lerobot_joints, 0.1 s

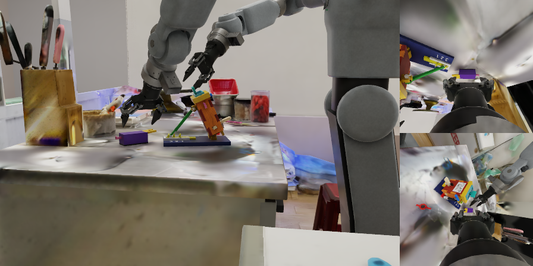R joints -155 -30 98 109 -7 9 -21, 498 -87 176, 38 65 -66, 40 52 75, 45. L joints 146 62 -63 -85 69 -1 0, 622 63 63, 45 -46 -77, 71 70 0, 92. Camera 256 1110 236, 17 -97 -18, -99 -17 0
{"right_j1.pos": -155.2, "right_j2.pos": -29.7, "right_j3.pos": 97.6, "right_j4.pos": 109.0, "right_j5.pos": -7.0, "right_j6.pos": 9.1, "right_j7.pos": -21.5, "right_grip.pos": 44, "left_j1.pos": 146.3, "left_j2.pos": 62.5, "left_j3.pos": -62.8, "left_j4.pos": -84.6, "left_j5.pos": 68.8, "left_j6.pos": -1.1, "left_j7.pos": -0.2, "left_grip.pos": 91}

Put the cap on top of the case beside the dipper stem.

{"right_j1.pos": -154.6, "right_j2.pos": -29.5, "right_j3.pos": 93.5, "right_j4.pos": 105.9, "right_j5.pos": -2.9, "right_j6.pos": 12.2, "right_j7.pos": -15.3, "right_grip.pos": 45, "left_j1.pos": 146.3, "left_j2.pos": 62.5, "left_j3.pos": -62.7, "left_j4.pos": -84.6, "left_j5.pos": 68.8, "left_j6.pos": -1.2, "left_j7.pos": -0.1, "left_grip.pos": 92}
